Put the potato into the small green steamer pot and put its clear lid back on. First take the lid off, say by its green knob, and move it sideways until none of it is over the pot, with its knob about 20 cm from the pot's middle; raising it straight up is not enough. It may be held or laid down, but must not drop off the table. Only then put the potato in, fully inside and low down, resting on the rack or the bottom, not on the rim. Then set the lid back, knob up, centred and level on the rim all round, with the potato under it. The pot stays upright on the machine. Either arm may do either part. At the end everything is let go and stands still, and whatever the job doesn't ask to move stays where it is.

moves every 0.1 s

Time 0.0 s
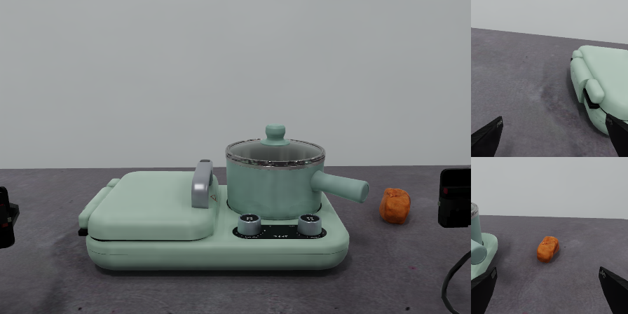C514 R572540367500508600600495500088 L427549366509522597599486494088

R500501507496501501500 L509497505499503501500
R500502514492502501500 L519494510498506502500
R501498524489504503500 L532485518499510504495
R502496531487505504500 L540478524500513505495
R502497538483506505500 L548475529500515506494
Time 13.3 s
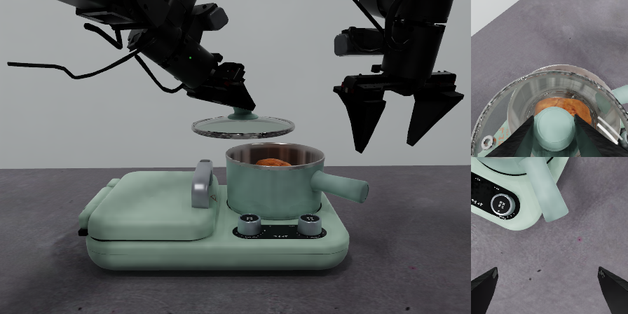C514 R549531379490598519589500545086 L508525415569557543553500415034

R503497496 L543507513
R500498499 L525515510500497501490
L512521507500497502490
L502520506500497502490
L498518506501497501490
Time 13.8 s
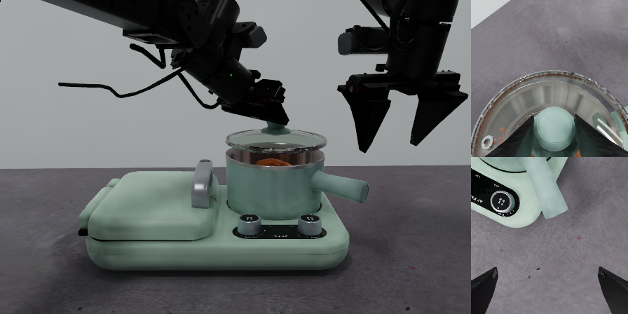C514 R549530379490598519589501545087 L518532417569558543554500416034

L497514504
L497511504
L498507504
L497508503
L497507502
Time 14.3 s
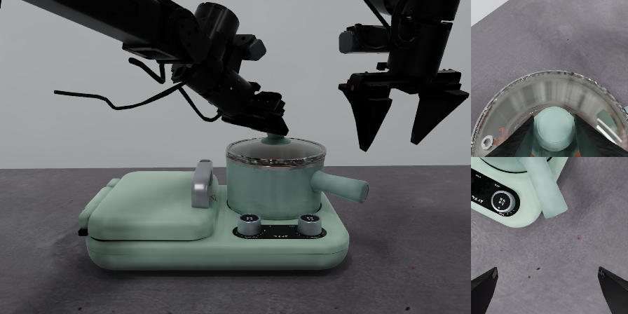C514 R549530379489598519589501546087 L518536418569557544554500416034

L497505502
L498503502
L498503502
L498503502
L498503502
L498503502
L498503502
L498503501
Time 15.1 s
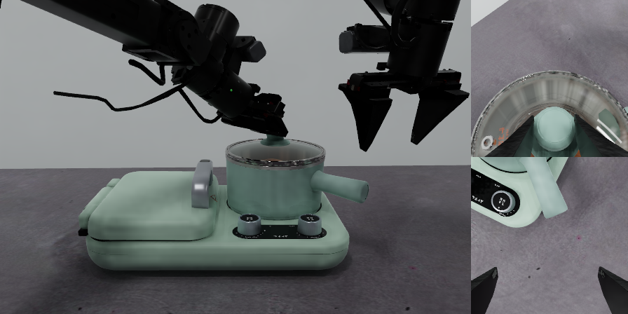C514 R549530379489598519589501546087 L518536418568557545555500416034

L498503501
L498503501
L498502500
L499502500
L499502500
L499502499
L499502499
L499502499
L499502499
L499502499
L499502499
L500502499
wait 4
L500501499499500501516
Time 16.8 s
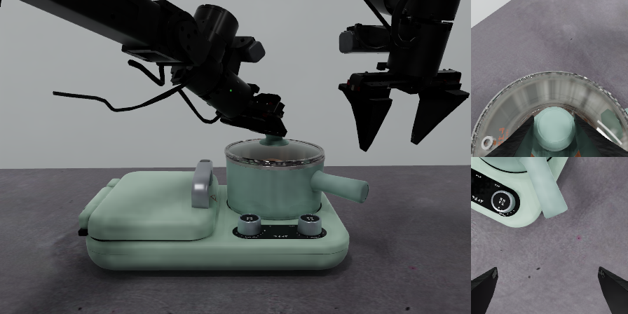C514 R549530379489598519589501546087 L518536418568558546555501417035

L500502499499500501516
L500501500500500500512
L503495502
L503495502
L502496501
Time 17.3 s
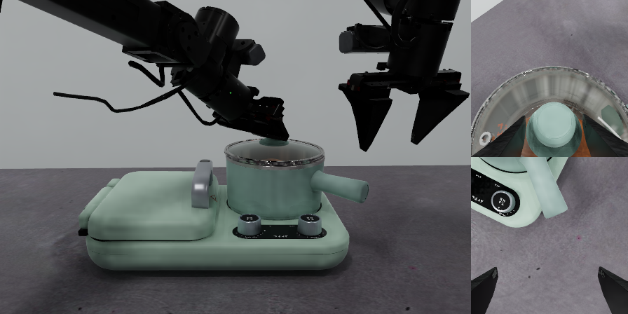C514 R549530379489598519589501546087 L518537418567559545556500417049

L501497501
L497486498500500499513
L494476496500500500513
L489460492500501500521
L486452490500501500514
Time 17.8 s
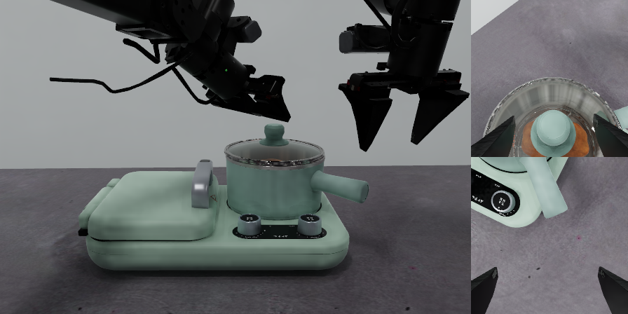C514 R549530379489598519589501546087 L516527417568558546556501417070

L486460490499500500520
L488470492499500501514
L493488495498501501508
L496498497
L498501498
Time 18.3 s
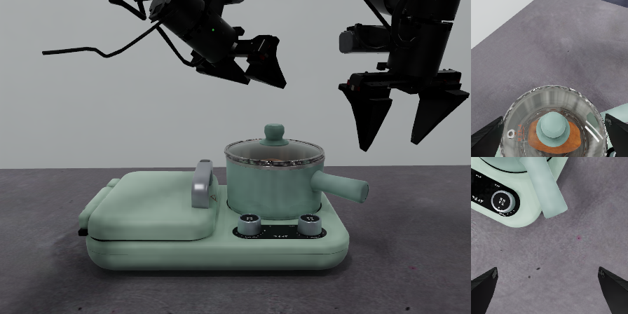C514 R549530379489598519589501546087 L512516415568558545556500417087

L499501498
hold
hold
hold
hold
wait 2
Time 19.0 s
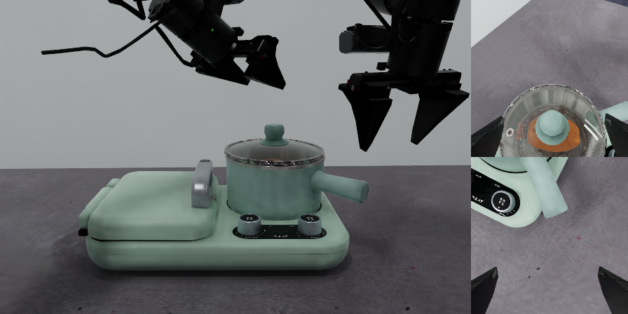C514 R549530379489598519589501546087 L512516415568558545555500417087

hold
hold
hold
hold
hold
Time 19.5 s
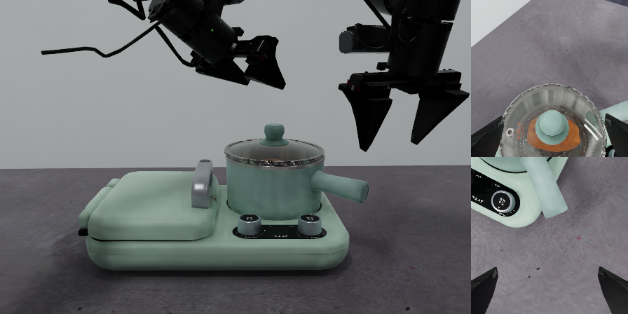C514 R549530379489598519589501546087 L512516414568558545555500417087

hold
hold
hold
hold
hold
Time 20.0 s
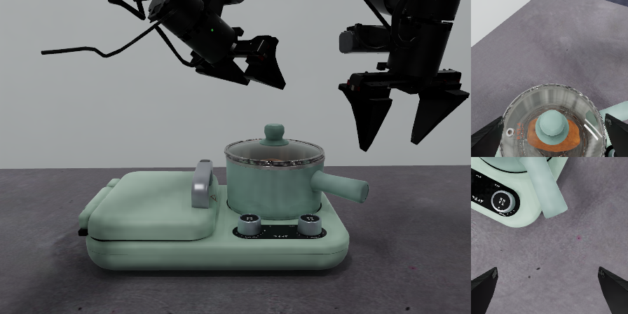C514 R549530379489598519589501546087 L512516414568558545555500417087

done
